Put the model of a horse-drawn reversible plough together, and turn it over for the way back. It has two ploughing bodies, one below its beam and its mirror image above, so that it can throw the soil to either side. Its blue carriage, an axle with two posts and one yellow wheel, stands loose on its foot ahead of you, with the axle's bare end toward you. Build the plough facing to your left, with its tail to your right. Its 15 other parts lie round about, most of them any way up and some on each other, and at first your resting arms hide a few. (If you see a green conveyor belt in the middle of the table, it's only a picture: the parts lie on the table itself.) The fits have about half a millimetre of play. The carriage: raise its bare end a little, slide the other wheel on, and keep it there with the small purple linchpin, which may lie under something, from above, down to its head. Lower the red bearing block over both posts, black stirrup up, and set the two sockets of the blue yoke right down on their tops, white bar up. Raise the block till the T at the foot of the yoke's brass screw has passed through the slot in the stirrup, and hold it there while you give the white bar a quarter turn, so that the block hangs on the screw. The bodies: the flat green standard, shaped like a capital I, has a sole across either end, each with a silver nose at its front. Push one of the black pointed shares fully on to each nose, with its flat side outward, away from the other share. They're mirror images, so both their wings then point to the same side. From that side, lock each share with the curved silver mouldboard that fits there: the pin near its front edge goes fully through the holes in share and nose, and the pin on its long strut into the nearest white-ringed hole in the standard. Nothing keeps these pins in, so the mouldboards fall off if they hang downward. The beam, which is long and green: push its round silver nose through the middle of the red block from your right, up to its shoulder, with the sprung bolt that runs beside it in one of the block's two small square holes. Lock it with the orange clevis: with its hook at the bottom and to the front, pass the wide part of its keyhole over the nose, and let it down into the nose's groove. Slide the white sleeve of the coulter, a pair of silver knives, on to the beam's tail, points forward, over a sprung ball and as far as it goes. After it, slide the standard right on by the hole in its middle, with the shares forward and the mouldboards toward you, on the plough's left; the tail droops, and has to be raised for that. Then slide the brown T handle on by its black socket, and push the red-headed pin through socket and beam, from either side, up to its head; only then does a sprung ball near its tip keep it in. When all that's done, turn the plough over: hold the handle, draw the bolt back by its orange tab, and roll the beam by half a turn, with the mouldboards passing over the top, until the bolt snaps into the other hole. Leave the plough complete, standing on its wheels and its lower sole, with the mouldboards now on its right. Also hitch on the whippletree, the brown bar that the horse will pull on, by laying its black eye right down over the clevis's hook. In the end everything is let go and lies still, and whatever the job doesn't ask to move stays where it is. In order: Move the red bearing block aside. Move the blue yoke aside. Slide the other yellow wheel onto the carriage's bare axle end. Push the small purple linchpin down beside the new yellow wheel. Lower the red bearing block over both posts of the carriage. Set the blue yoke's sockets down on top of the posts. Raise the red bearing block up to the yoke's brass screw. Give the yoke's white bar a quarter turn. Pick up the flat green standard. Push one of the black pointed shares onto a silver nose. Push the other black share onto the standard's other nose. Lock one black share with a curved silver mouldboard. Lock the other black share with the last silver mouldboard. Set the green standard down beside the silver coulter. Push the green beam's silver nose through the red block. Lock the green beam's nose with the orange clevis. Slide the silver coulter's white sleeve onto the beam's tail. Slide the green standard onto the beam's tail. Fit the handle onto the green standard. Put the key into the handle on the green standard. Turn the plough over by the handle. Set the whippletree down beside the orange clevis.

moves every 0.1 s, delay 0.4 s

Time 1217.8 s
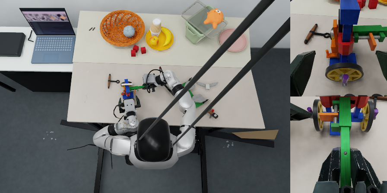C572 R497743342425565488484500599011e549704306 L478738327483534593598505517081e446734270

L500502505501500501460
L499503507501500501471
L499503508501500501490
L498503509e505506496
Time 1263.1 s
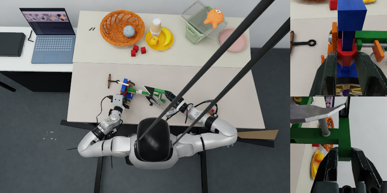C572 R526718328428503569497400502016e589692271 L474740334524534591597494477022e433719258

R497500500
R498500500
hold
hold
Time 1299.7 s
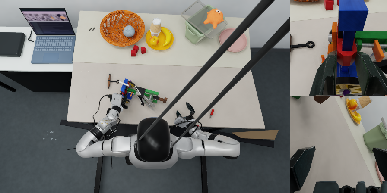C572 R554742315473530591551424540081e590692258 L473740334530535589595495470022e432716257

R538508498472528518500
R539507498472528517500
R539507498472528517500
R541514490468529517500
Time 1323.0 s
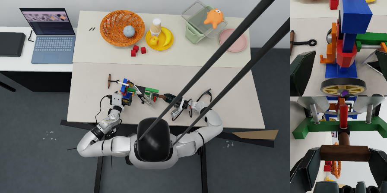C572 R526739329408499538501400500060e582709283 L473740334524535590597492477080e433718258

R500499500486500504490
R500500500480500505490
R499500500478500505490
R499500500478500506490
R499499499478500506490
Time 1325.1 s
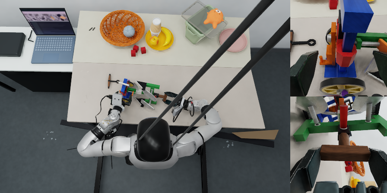C572 R526739329407506537509407537060e581709285 L473740334525535590597492477073e433718258

R501501500463501508490 L491481468500500500500
R502502500461502509490 L495468473502500499500
R503502499460502510490 L500461490499500501500
R504504499459502510490 L503458503496500502500
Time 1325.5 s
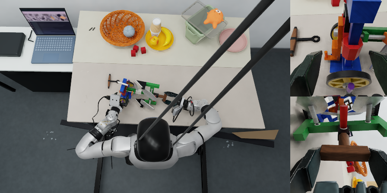C572 R526739329407507536511411545060e580709286 L470742331524538589597492477062e432714254

R504504499459502510490 L507461511492500503500
R504503499459502509490 L505467510488498503500
R504504499459502509490e506493494 L502479507491498502500
R505504498459501509490e507494492 L498485507497498500500
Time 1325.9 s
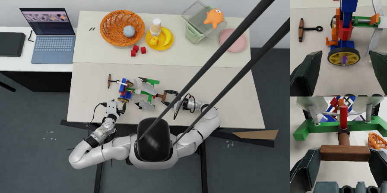C572 R525739329406514532518441579060e579706289 L468735321524543587597493477062e431702246

R503502499459501509490 L496484510503497499500
R502501499459500509490 L498485509504498499500
R502501499460500509490 L497490507503498499500
R502501498460500510490e504499496 L496490507503497499500
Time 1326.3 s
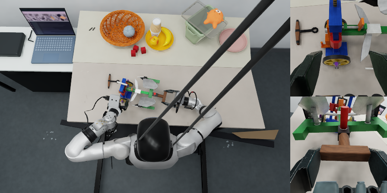C572 R525740328405518525523487596060e578703290 L471728322524556579597493475062e430691253

R503500497460500510490e504502494 L497494505
R503499498460500509490 L498498502
R503498498461499509490 L499499501
R503498498460500509490
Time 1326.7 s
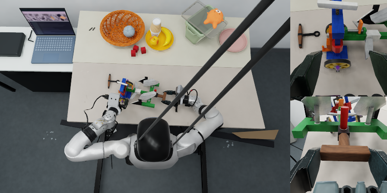C572 R525740327403518517523536590060e579701290 L471725323524554581597494476062e431688254

R503498498460499510490
R503498499460499510490
R504499499469500507490
R505499497477500505490
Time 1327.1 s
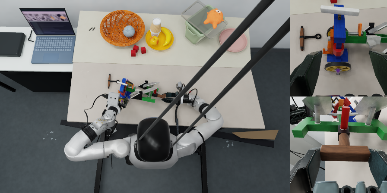C572 R524740327402514511517576563060e580704288 L471724324523553582597494477062e431686254

R505499497483500504490
R504500498484500504490
R504501497486500504490
R504501497488500503490
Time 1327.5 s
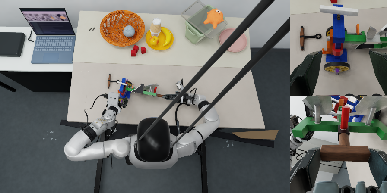C572 R524740327401508506510596528060e578708289 L470724324523553582597493477062e431686254

R505501497489500503490
R504500497489500503490
R503500498489500503490e497510499
R503500498490500502490e497510498
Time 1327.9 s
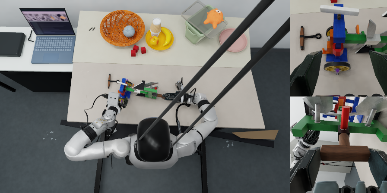C572 R524739327400506505507599513060e577710290 L470725324523553582597493477062e431686254

R504500498490500502490
R505500498490500502490
R504501497493500502490
R503501498496500501490
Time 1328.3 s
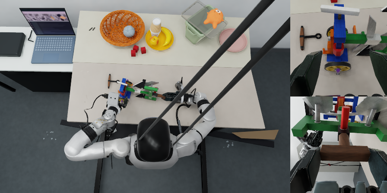C572 R524739326400504504504600501060e575712291 L470725324523553582597493477062e431685254

R503500497
R503501497
R503500497
R503501498
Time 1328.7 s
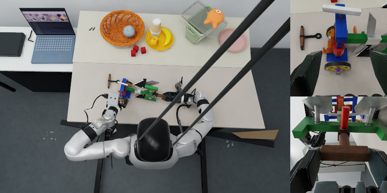C572 R525739327400503504502600493060e574713291 L470725324523553582597493477062e431685254

R502501499
R502501499
hold
hold
hold
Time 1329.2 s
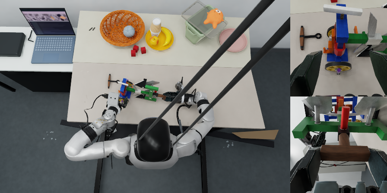C572 R525739326400502505502600492060e574713291 L470725324523553582597493477062e431685254

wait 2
R500502500500500500519
R500504500500500500519
R510503499500500500516
R516501498
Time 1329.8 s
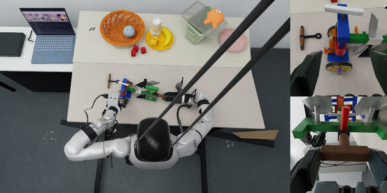C572 R525739326400502505502600491060e575713291 L470725324523553582597493477062e431685254

R519500498
R513499500
R511500499
R510499499
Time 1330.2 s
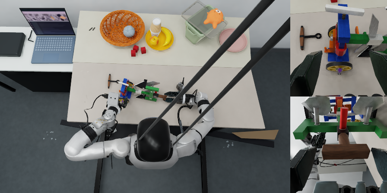C572 R527740326400502505502600491077e574713291 L470725324523553582597493477062e431685254

R510499499
R509500500
R508500500
R507500500
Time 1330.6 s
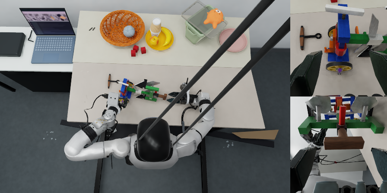C572 R533740325400502505501600490077e574712291 L470725324523553582597493477062e431685254

R505498498501500499500
R504499499
hold
hold
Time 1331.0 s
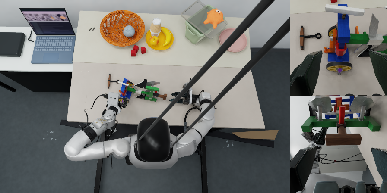C572 R536740325400502506502599490077e574712292 L470725324523553582597493477062e431685254

hold
hold
hold
hold
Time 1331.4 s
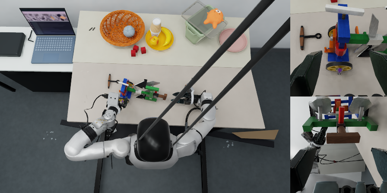C572 R538740325400504507503599491077e575711291 L470725324523553582597493477062e431685254

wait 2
L478492498511508504465
L455484495521516509465
L435481493528520514478
L440484491528525516500
L438493493526522515500
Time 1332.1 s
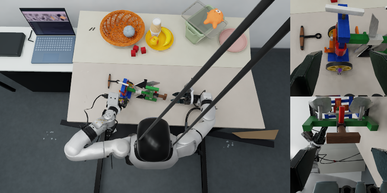C572 R538740325400504506503600491077e575711291 L470724324525552582597493476056e432686252

L434500495524518515500
L437520504514508511500
L441537511506500508500
L457553520494489502500
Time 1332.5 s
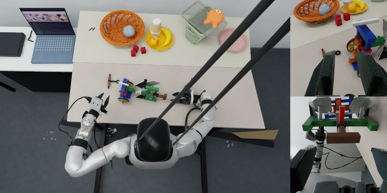C572 R538740325400504506503600491077e575712291 L451716323539527588588517456028e433688240

L468565524485481499500
L496571526474477496500
L516567530470475495500
L535558529468475494500
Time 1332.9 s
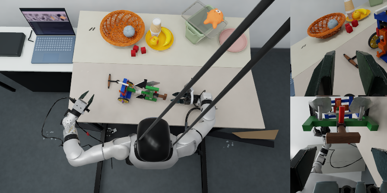C572 R537740325400504506503600491077e575712291 L432718327546512588580537453028e430697250

L541551529469474494500
L543551526467474494500
L543555522465475494500
L526542507473485499500
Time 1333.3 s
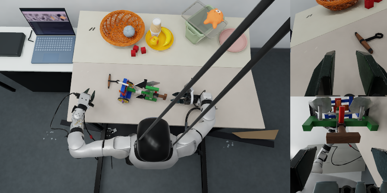C572 R537740325400504506503600491077e575712291 L430737339522530593593523470028e430703259

L507526495483493503500
L492509493494497504500
L497499499
L499497501
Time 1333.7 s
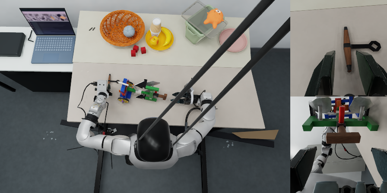C572 R537740325400504506503600491077e575711291 L447751352502556583600504494028e433713271

L499496502
L499496502
L500497501
L500498501
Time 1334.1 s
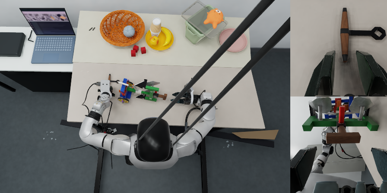C572 R537740325400504506503600491077e575711291 L446756350497564577600507498028e434715274

L500498501
L500498501
hold
hold
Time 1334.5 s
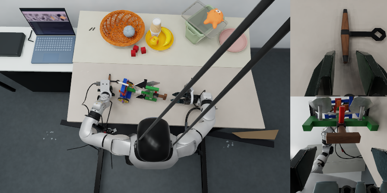C572 R537740325400504506503600491077e575711291 L446756350497564577600507499028e434715274

L501501503501502500500
L501503505501503500500
L500503505
L499505505
L500506506
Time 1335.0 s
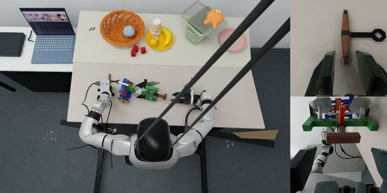C572 R537740325400504506503600491077e575711291 L446755351497564577600507499028e434715274

L500507506
L499507506
L498507506
L499507507
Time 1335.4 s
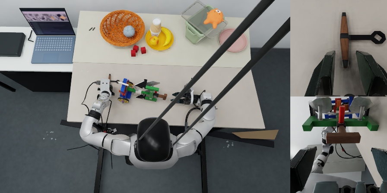C572 R537740325400504506503600491077e575711291 L446756352499563577600507496028e435716275

L499507507
L499507507
L499505504500500500472
L499503502500500500472
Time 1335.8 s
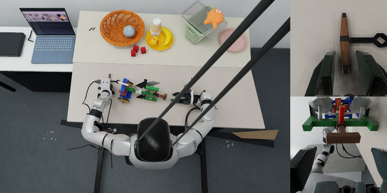C572 R537740325400504506503600491077e575711291 L446758355499563577600507496028e436717277

L500501501500500500486
L500501500500500501489
L500501500500500501489
L501501500500500501489
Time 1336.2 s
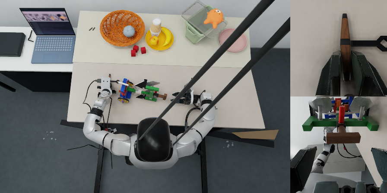C572 R537740325400504506503600491077e575711291 L446759356499563577600506496014e437718279

hold
hold
hold
hold
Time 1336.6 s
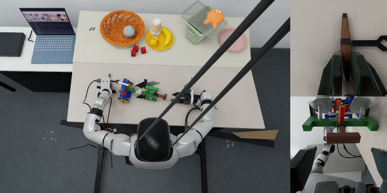C572 R537740325400504506503600491077e575711291 L446759356499563577600506496012e437718279

L501487500500501500490
L500473500
L500453504505506503490
L499441509509511506490
L501436511511515508490
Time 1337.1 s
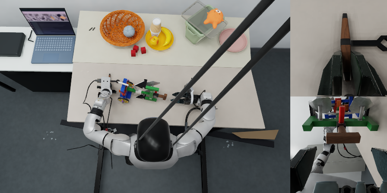C572 R537740325400504506503600491077e575711291 L446759357498563577600508496012e437717279

L501436512512516509490
R495477499509495497505 L503436507512517510490
R490455499518490494505 L506436503511518511490
R485437499525486492500 L513438496510520511490
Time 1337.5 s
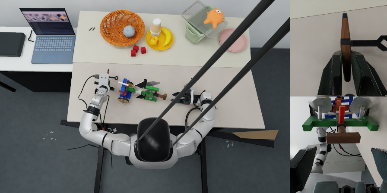C572 R537740325400504506503600491077e575711291 L446744358502558581598513488012e435710279

R481436498525484492500 L518441491508521512490
R481440498528484491500 L524447483506522512490
R482445499531483490500 L529451478505523512490
R483456501534484490500 L537465472503524511490
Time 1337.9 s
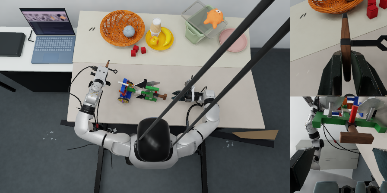C572 R536731326400509500509599505081e578705290 L448721361514548587591528470012e433701278

R484463503535484491500 L543473468501525510490
R484471503536485492500 L548488465499525509490
R483475504538485492500 L550496464498524507490
R482479503539486494500 L550507464495523505490
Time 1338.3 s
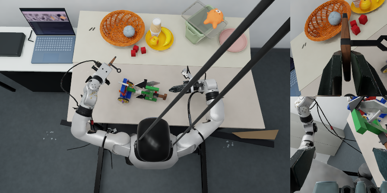C572 R530709326404522486514589543081e578693291 L458702355532544584574543449012e433693276

R481481503539486495500 L551511463493522502490
R480489502540486497500 L549519464491520499490
R479494501541486498500 L547524464490519498490
R477505497541486499500 L545527465489518496490
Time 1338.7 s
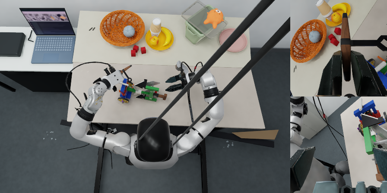C572 R524699327409539482510561578081e575686293 L476698343551549570550550429012e433691275

R478513495541486500500 L544529465488517495490
R477519492542485501500 L528519478491510496490
R476520491543485502500 L512509490495504498490
R483511493529490502500
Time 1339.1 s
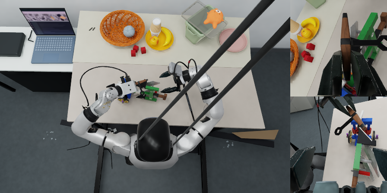C572 R517696328414549487497519598081e575686294 L494704331567555550529542414012e434692278

R492501497515495502500
R498495500506499502500
R500496502
R500497502
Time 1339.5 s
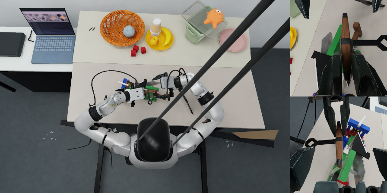C572 R511704326415553495482480596081e577691292 L503710323574557537519534408012e435695282

R500497502
R500498501
hold
hold
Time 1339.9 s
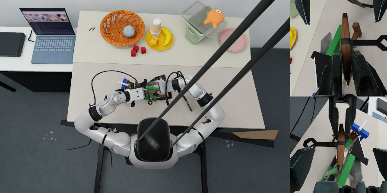C572 R509705324415552498477468592081e578692292 L503710323574557536519534408012e435695282

hold
R499501500500500499460
R499503501500500498460
R498504501500501498460
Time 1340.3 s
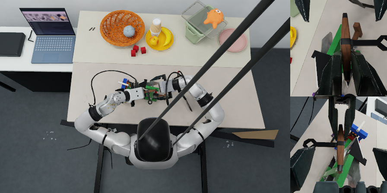C572 R509704325414552498478466592081e578692292 L503710323574557537520533408012e435695282

R498505501500501498478
R497506500500501498491
R496508500
R496508500
